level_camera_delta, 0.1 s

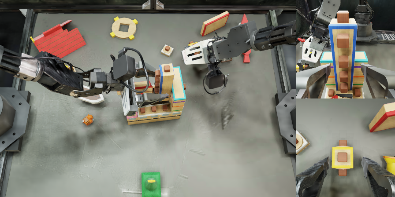R 160 818 511, -14 87 48, 96 -1 30, 53. L 38 677 319, 96 25 12, 12 0 -99, 52. Camera 839, 0 92 38, 100 0 0

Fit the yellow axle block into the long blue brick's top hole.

R494500504500500502501 L500501503500499500500
